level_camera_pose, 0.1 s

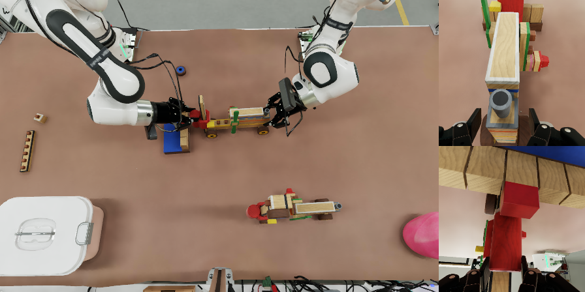R -113 777 420, 80 55 24, -32 4 95, 43. L 168 840 438, -71 71 -6, -8 1 100, 64. Camera 933, -2 94 35, 100 2 0
R472694355580555524468504595043 L542710359429571494492501600064

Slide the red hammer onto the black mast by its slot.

R472694355580555524468504595076 L542710359429570493492501600063
